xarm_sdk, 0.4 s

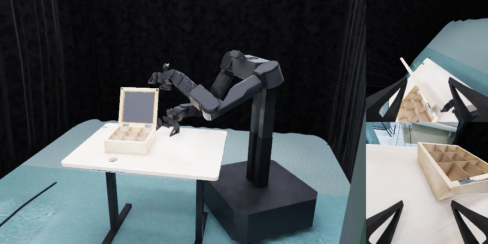R 515 -82 43, 72 52 -46, 64 -75 16, 100. L 521 -210 302, 50 -75 -44, -83 -26 -49, 87. Camera 1051 1677 776, -33 -88 -34, -94 35 0
right.set_servo_cartesian([514.8, -81.7, 42.6, 161.3, -60.8, 57.2])
right.set_gripper_position(848)
left.set_servo_cartesian([521.1, -210.2, 302.4, -132.2, -48.8, -112.2])
left.set_gripper_position(741)

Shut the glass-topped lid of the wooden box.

right.set_servo_cartesian([515.2, -82.5, 43.5, 161.8, -61.0, 56.4])
right.set_gripper_position(844)
left.set_servo_cartesian([523.9, -206.4, 295.7, -133.3, -48.6, -110.7])
left.set_gripper_position(734)
